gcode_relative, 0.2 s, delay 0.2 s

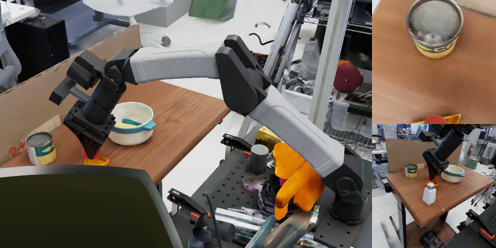R 552 170 44, 48 22 -85, 40 -92 -2, 35. Camera -110 744 687, 47 -68 -56, -82 -57 0

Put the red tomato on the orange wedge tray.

G91 G1 X0.0 Y0.0 Z0.0 A0.0 B0.0 C0.0 S59.8
